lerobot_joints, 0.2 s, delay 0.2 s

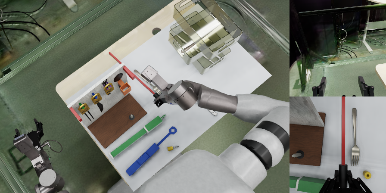R joints -5 46 -25 -117 84 54 -53, 341 -237 87, 36 5 -93, 11 -99 -1, 18. L joints -2 14 10 -77 -11 3 -1, 577 246 120, 95 -13 -27, -14 -99 -3, 70. Camera 109 34 1206, 23 -20 -95, -64 -77 0
{"right_j1.pos": -5.0, "right_j2.pos": 46.4, "right_j3.pos": -25.1, "right_j4.pos": -117.1, "right_j5.pos": 84.0, "right_j6.pos": 53.7, "right_j7.pos": -53.4, "right_grip.pos": 25, "left_j1.pos": -2.1, "left_j2.pos": 13.7, "left_j3.pos": 9.9, "left_j4.pos": -76.9, "left_j5.pos": -11.3, "left_j6.pos": 3.2, "left_j7.pos": -1.2, "left_grip.pos": 100}

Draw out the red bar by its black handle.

{"right_j1.pos": -2.0, "right_j2.pos": 42.3, "right_j3.pos": -32.0, "right_j4.pos": -111.3, "right_j5.pos": 81.8, "right_j6.pos": 49.6, "right_j7.pos": -55.2, "right_grip.pos": 0, "left_j1.pos": -2.1, "left_j2.pos": 13.7, "left_j3.pos": 9.9, "left_j4.pos": -76.9, "left_j5.pos": -11.3, "left_j6.pos": 3.2, "left_j7.pos": -1.2, "left_grip.pos": 100}
